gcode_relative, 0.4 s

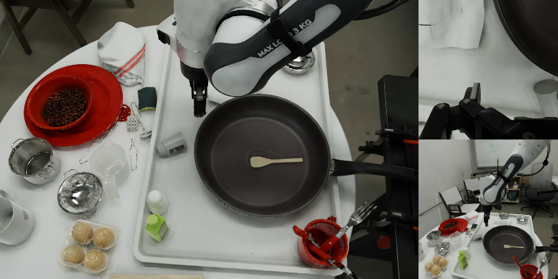R 645 -142 110, 5 -2 -100, -18 98 -3, 89. Camera 557 303 785, 6 -45 -89, -99 -13 -1

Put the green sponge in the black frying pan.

G91 G1 X42.8 Y-17.9 Z-0.2 A0.5 B-2.3 C-0.1 S88.6
